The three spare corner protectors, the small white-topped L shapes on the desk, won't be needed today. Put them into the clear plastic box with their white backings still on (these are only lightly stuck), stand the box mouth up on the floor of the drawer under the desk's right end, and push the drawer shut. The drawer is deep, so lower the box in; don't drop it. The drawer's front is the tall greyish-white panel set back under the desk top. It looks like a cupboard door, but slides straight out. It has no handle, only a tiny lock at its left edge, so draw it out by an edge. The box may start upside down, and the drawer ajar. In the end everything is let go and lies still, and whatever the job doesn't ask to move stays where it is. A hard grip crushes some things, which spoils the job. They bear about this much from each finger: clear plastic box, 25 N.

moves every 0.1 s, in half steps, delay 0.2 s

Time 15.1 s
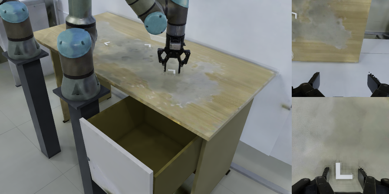C536 R536646497500600500400500508057 L409543617532587537425500566088

R500502500499500501460
R500500500500500500460
R501500501500500500460
R501500501500500500468
R500500500500500500468
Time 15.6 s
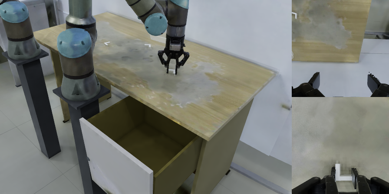C536 R536646497500600500400500508032 L409543617532587537425500566088

R500500500500500500468
hold
hold
hold
hold
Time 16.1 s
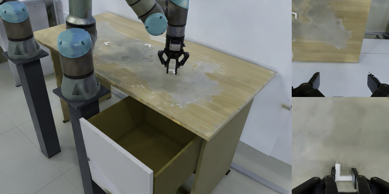C536 R536646497500600500400500508032 L409543617532587537425500566088

R501484501
R500470500
R499436510
R498414520500496500490
R494424567501480499490
R489452605500464500490
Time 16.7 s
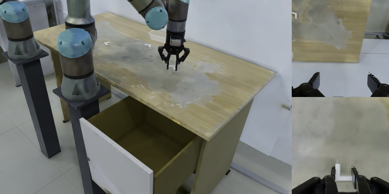C536 R536636499499600500400499507032 L409543617532587537425500566088

R484478635500454500490
R485482637500454500490
R482488637500456500490
R482490640500456500490
R482494640500456500490
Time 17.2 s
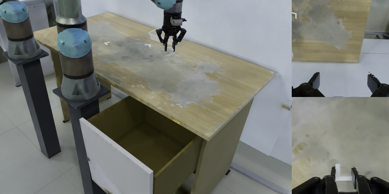C536 R533629527500600500403500475032 L409543617532587537425500566088

R482496640500454500490
R482500640500456500490
R482504640500456500490
R484508638500456500490
R482510640499454501490
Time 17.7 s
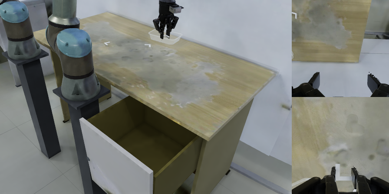C536 R530628559500600500418500443032 L409543617532587537425500566088

R482512631499458501490
R482512626500460500490
R486512603500466500490
R488510586500472500490
R493506553499482501490
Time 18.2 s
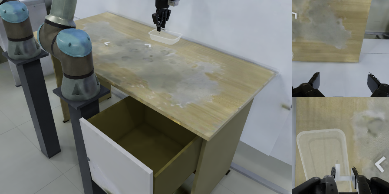C536 R526630589500600500441500420032 L409543617532587537425500566088

R495504536500488500490
R497502516
R496502507
hold
hold
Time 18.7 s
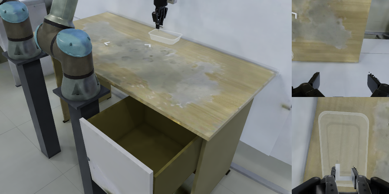C536 R525631597500600500448500415032 L409543617532587537425500566088

hold
R499512499
R497522497
R497540497
R496550496
R497552497
R497548497
